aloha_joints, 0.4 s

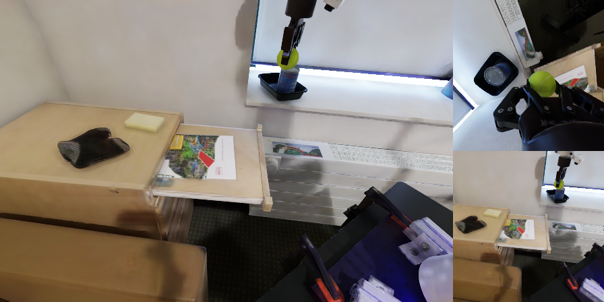R joints -12 20 -6 -110 2 132 -49, 598 -185 229, 2 -2 -100, -47 88 -3, 61. Camera 137 358 407, 63 -45 -64, -54 -84 6
[-0.202, 0.344, -0.101, -1.927, 0.040, 2.296, -0.851, 0.68]

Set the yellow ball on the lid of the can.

[-0.263, 0.505, -0.117, -1.615, 0.079, 2.118, -0.839, 0.22]
